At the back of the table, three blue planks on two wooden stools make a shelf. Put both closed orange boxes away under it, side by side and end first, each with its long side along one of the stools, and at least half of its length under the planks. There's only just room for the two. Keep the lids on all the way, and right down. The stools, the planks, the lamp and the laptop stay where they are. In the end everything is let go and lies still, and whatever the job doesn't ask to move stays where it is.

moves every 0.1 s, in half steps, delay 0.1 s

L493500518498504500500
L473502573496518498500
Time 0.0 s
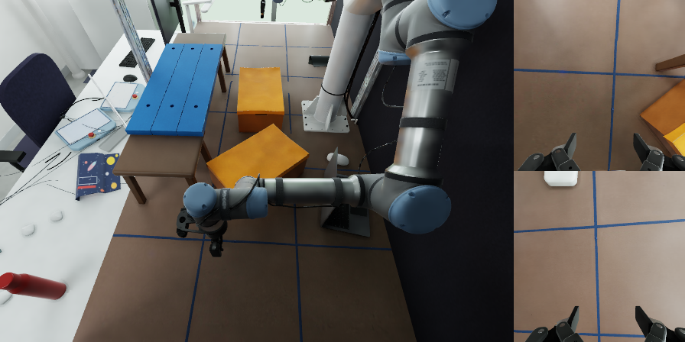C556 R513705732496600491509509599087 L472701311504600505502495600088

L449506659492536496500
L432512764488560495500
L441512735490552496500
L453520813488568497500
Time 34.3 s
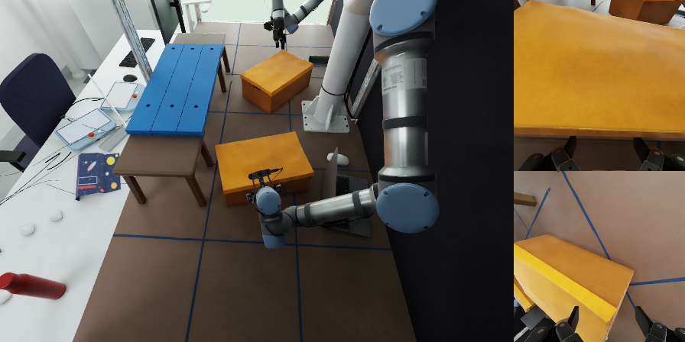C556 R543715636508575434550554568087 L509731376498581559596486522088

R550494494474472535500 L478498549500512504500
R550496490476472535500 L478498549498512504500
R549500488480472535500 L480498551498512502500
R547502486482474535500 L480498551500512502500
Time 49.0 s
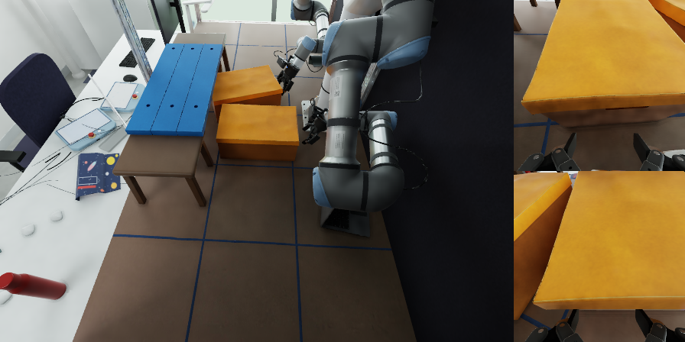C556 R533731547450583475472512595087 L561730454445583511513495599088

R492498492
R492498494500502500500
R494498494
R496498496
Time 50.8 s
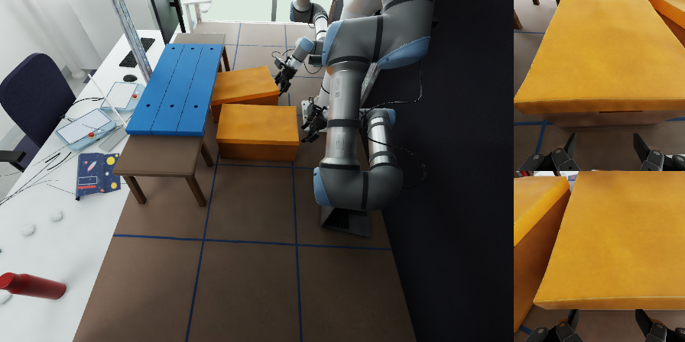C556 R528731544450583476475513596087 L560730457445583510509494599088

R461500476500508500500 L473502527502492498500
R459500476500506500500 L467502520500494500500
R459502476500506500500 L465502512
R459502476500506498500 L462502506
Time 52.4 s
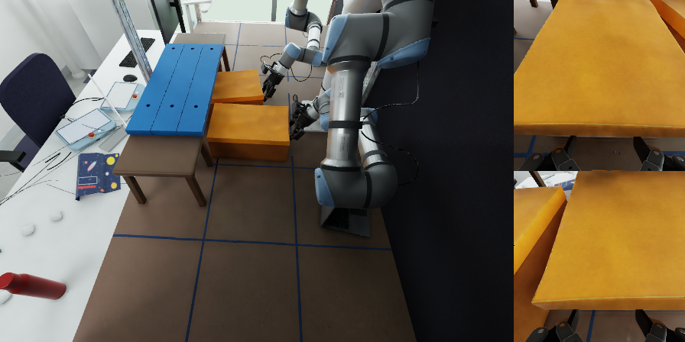C556 R508731533447583481488515598087 L541730460446584509506494600088

R457500480500508500500 L450500500
R457500482500508500500 L450502500
R455500482498508500500 L448502500
R455502482498508500500 L448502500502502500500
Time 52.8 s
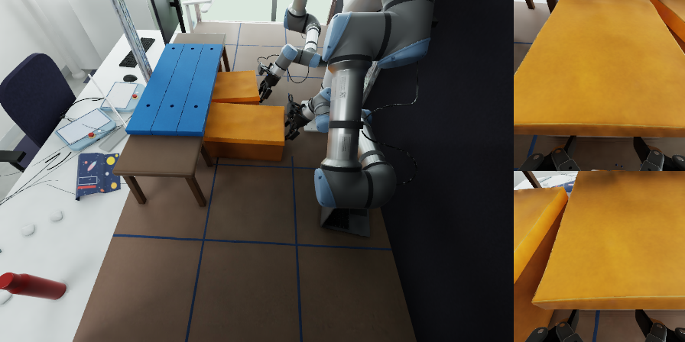C556 R503731531446583483491515599087 L536730460446584509507494600088

R455502482498508498500 L448502500
R455502480498508498500 L448502500
R457500480498508498500 L450500500
R457500482498508500500 L450500500
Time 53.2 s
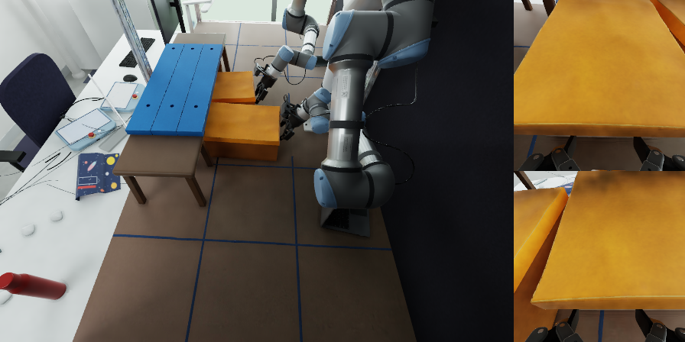C556 R497731529446583484494515599087 L530730460446584510508493599088

R457500484500508500500 L450500502
R455500484500508500500 L448500502
R455500484500508500500 L448502504
R455502484500508500500 L448502504
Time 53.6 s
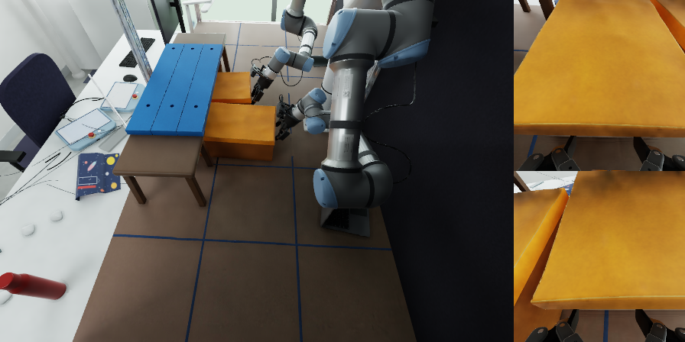C556 R492731526446583486498516599087 L524730461446584510508493599088

R455502484498506500500 L448502504
R455502486498506500500 L450502504
R461502488498506500500 L450500504
R465500488 L448500504
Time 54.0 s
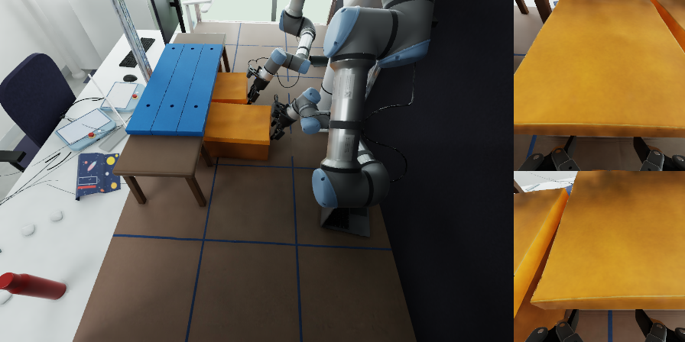C556 R486732525445583487501516599087 L518730461446584510508493599088

R469500489498506498500 L448500504
R471500489 L448502504
R476500491 L448502506500498500500
R478500493500504500500 L448502506
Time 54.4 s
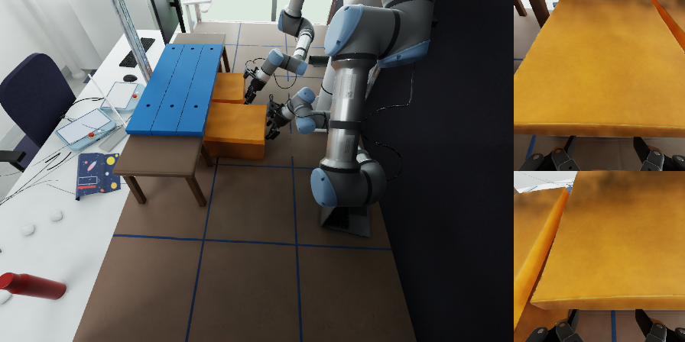C556 R482732524445583488503516599087 L512730462446584510508493599088

R480500493 L448500506
R496498494 L448500506
R512496497 L448500504502498500500
R526494499 L448500504
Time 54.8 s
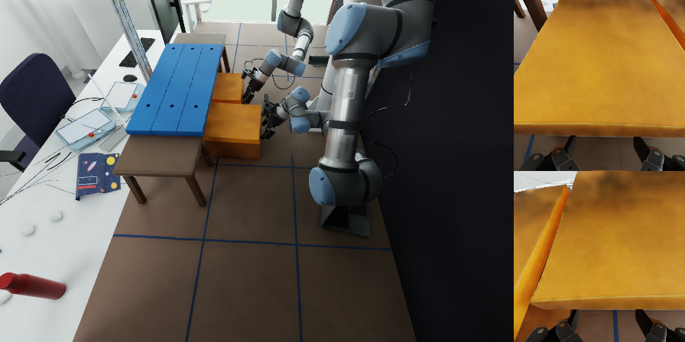C556 R480732523445583488504517599087 L506730462446584510507493599088

R538490500 L448500504
R544488502 L448500504
R544484504 L448502504500498500500
R542480506 L448502504
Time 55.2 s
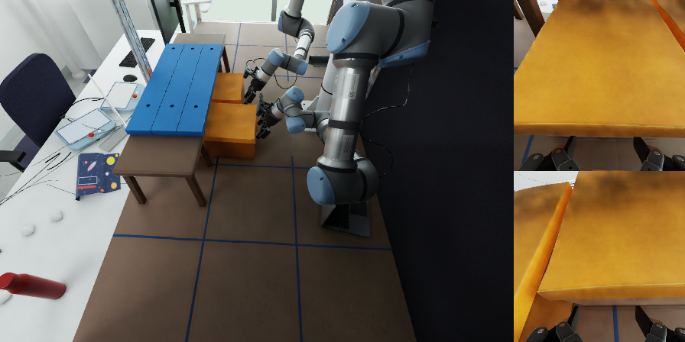C556 R483730523444582489504516599087 L500730463446584510507492599088

R540474508 L448502504
R539472510 L448500504500496500500
R537470510 L448500504
R537468512 L448500504
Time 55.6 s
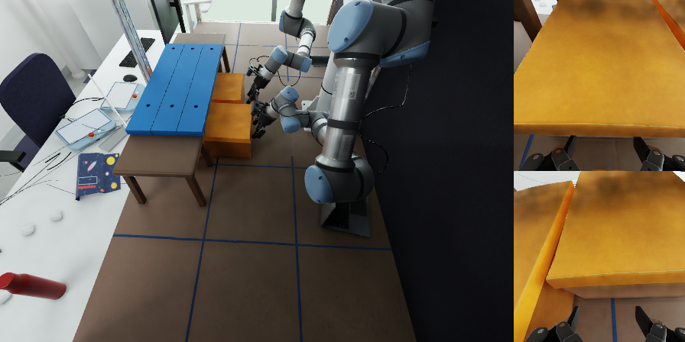C556 R488727524444582489504516599087 L495731464446584510506492599088

R535468512 L448500504
R529474511 L448500504
R522480507 L448500504
R516486505 L448500502
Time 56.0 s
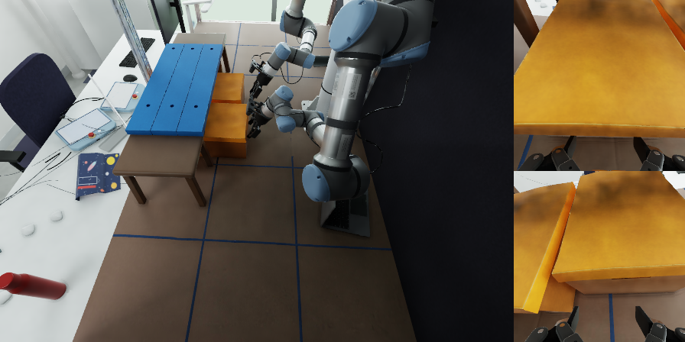C556 R491723525444582489504516599087 L489731464446584510505492600088

R514490503 L448500502502498500500
R512492503 L452500502
R510496502 L452500502
R508498502 L450500502
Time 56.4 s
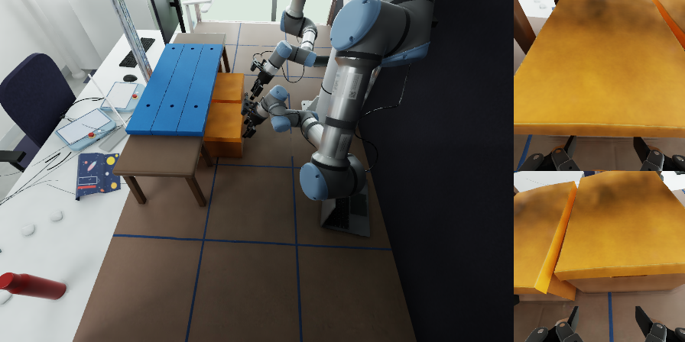C556 R492722525444582489504516599087 L483731465446584510505491600088

R506500502 L458500502
R504500502 L480498499
R504502500 L502496498
R504502500 L520494495
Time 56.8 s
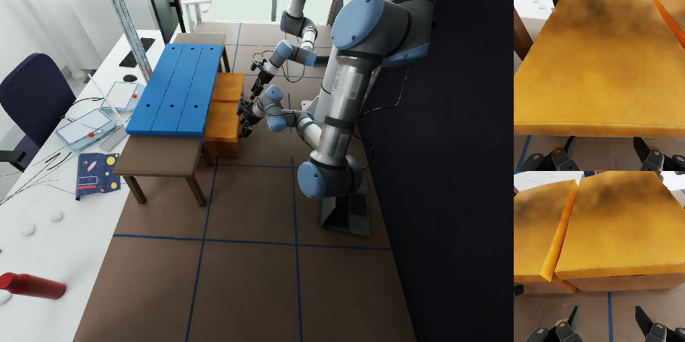C556 R493721526444582489504516599087 L479731465446584510504491600088

R504502500 L530490495
L536488492
L536484492
L530486493
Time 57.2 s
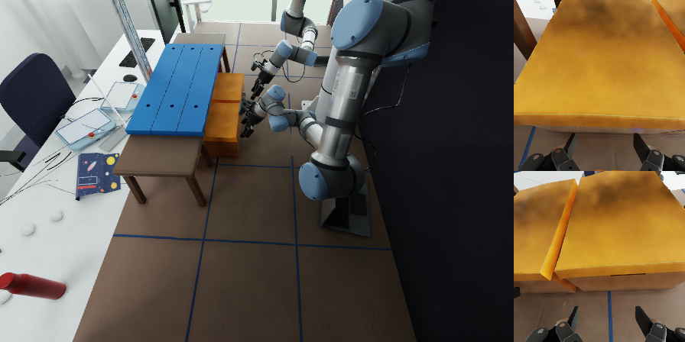C556 R493722526445582489504516599087 L481729464446584510504491600088

L526484493
L522482493
L520482493
L518482491
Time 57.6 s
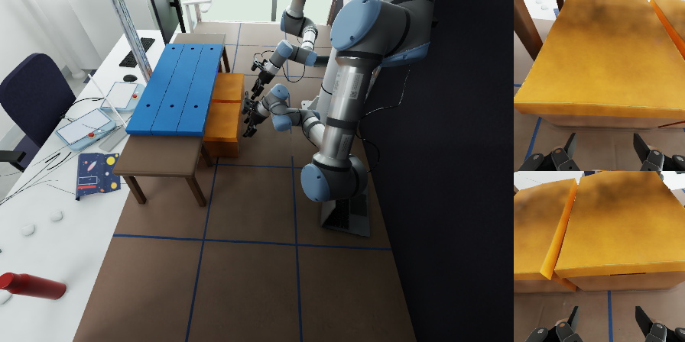C556 R493722526445583489504516599087 L485727463446584510504491600088

L516482493
L516484493
L514484493
L512486493
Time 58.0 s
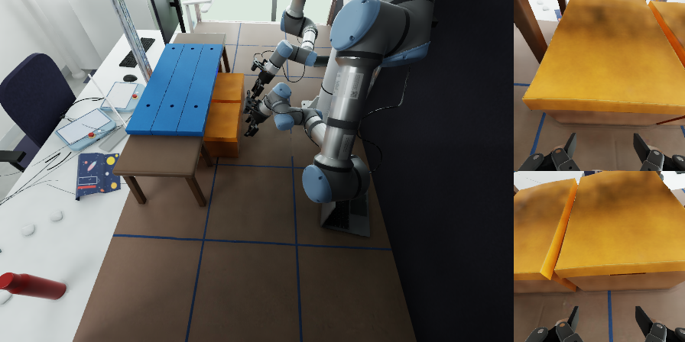C556 R493722526445583489504516599087 L487725462446584510504491600088

L512488493
L510488496
L510490496
L508490496
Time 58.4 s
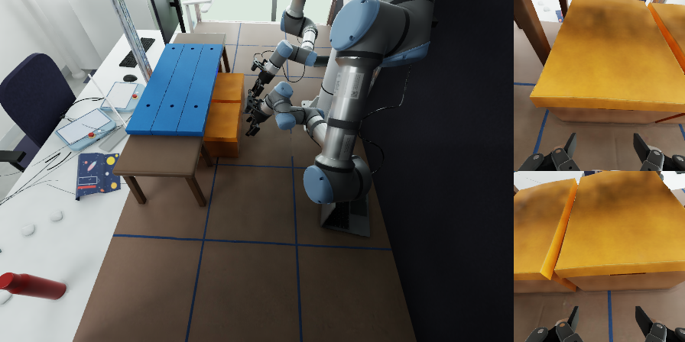C556 R493722526445583489504516599087 L488724462446584510504491600088

L508492496
L506492496
L506494498
L506494498
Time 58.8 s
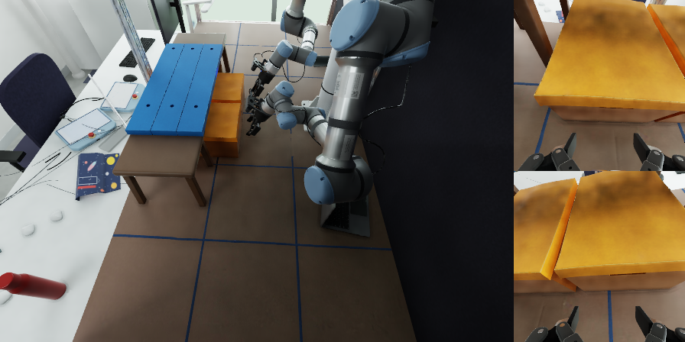C556 R493722526445583489504516599087 L489723461446584510504491600088

L506494498
L504496498
L504496498
L504494498
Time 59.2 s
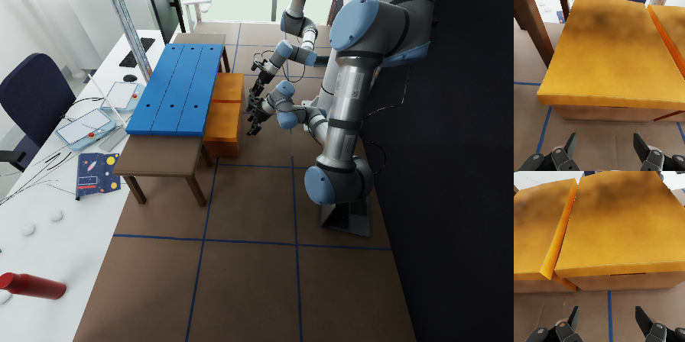C556 R493722526445583489504516599087 L490722461446584510504491600088

L504494498
L504494498
L504494496
L504494496
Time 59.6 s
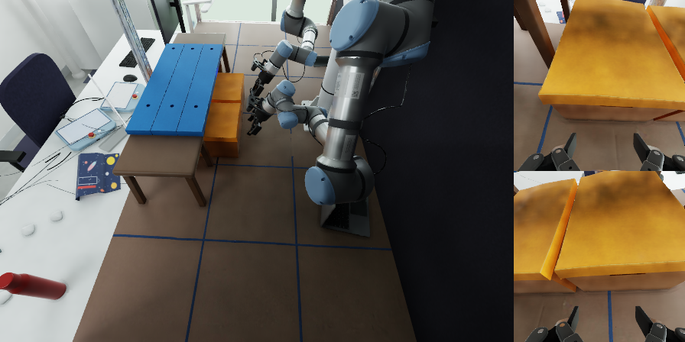C556 R493722526445583489504516599087 L490721461446584510504491600088

L502496498
hold
hold
hold
